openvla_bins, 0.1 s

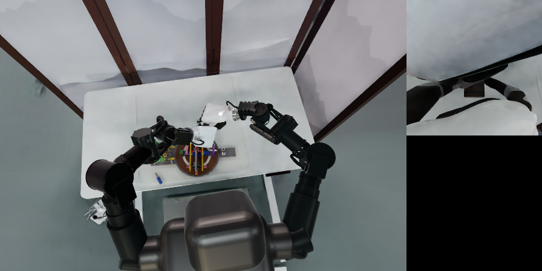R 8 -29 1031, -27 57 77, -96 -25 -15, 23, tips -30 131 183, -35 170 191, -34 130 137, -57 133 135, -75 133 133. L -3 15 1023, -20 11 97, 93 35 15, 40, tips 49 124 183, 55 178 191, 48 129 136, 70 130 131, 89 132 128. Camera 1244, -2 -36 -93

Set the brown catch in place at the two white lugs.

128 128 128 128 128 128 0 128 128 128 128 128 128 128 128 128 128 128 128 128 128 128 130 127 124 128 128 128 85 128 128 128 128 128 128 128 128 128 128 128 128 128 128 128
